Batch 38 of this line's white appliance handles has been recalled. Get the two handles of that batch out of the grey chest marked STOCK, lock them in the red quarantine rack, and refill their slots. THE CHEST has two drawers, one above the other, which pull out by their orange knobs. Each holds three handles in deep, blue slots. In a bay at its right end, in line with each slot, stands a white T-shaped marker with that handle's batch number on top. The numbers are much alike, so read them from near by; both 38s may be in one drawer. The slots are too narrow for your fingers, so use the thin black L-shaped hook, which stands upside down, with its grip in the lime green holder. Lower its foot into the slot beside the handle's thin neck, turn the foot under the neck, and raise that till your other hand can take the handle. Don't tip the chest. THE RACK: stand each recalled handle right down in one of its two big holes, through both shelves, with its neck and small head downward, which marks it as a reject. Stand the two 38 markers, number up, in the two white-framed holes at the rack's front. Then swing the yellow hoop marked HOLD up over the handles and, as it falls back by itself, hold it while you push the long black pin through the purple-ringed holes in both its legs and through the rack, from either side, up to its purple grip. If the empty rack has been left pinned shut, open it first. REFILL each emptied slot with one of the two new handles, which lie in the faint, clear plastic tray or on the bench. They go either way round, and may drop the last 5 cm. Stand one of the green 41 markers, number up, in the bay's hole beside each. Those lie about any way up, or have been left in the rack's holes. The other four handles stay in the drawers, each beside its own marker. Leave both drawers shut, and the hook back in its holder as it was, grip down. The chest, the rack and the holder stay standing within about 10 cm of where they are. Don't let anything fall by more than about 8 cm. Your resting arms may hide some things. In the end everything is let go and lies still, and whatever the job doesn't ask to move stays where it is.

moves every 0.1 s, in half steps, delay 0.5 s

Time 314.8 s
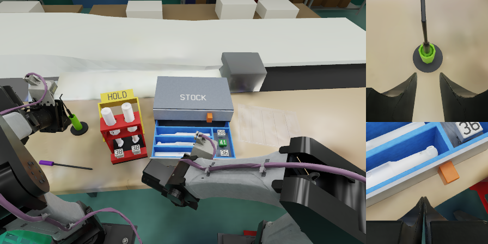C551 R519647319536555575590501456000 L402632357503556583600501496031

hold
R501500514
R500500528
R503500540
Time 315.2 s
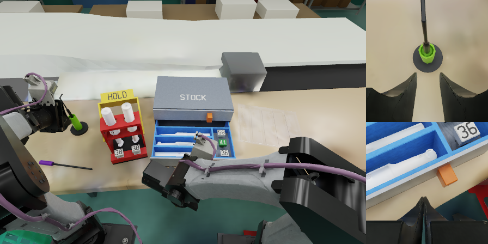C551 R520647320537554576590500457000 L402632357503556583600501496031

R510500543498500494500
R511502555495498492500
R509502565495498492500
R509500580495498492500
R507498586493498493500
